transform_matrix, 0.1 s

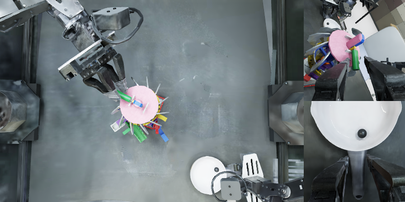R -193 -252 26, -4 28 -96, 99 11 -1, 30. L 39 73 284, -75 -57 -35, -60 35 72, 23. Camera -4 6 721, 6 0 -100, 0 -100 0
right matrix: -0.101 0.994 -0.043 -0.193 0.954 0.109 0.278 -0.252 0.281 -0.013 -0.960 0.026; gripper: 0.030
left matrix: 0.282 -0.603 -0.746 0.039 -0.746 0.352 -0.566 0.073 0.604 0.716 -0.350 0.284; gripper: 0.023

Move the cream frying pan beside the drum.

right matrix: -0.099 0.995 -0.032 -0.188 0.958 0.103 0.268 -0.256 0.270 -0.004 -0.963 0.023; gripper: 0.000
left matrix: 0.279 -0.605 -0.745 0.040 -0.749 0.348 -0.564 0.073 0.601 0.716 -0.356 0.281; gripper: 0.024
